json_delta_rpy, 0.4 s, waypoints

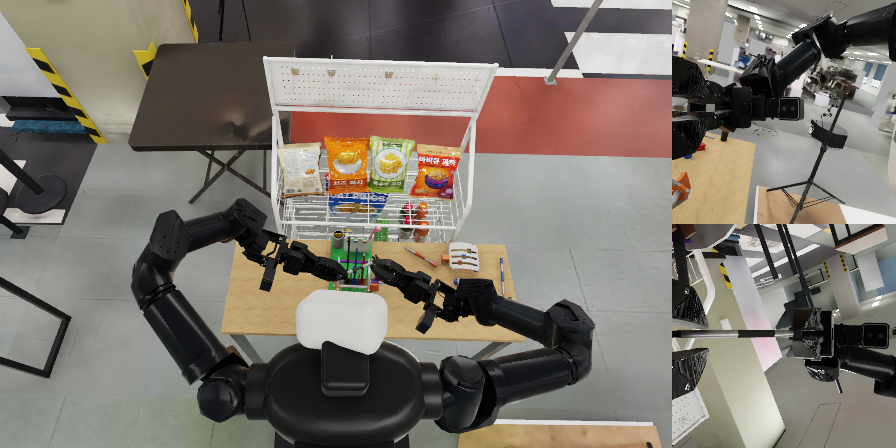R 377 -103 274, 44 88 17, 21 -29 93, 18. L 331 -8 309, -25 -94 -23, -22 28 -93, 15. Camera -112 20 1347, 50 -1 -86, 0 -100 1

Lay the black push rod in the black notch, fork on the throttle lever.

{"right": {"position": {"x": -13.7, "y": -29.3, "z": -7.2}, "rotation": {"roll": -0.4, "pitch": 0.2, "yaw": -0.1}}, "left": {"position": {"x": 0.0, "y": 0.0, "z": 0.2}, "rotation": {"roll": -0.1, "pitch": 0.0, "yaw": 0.0}, "grip": 0.00}}
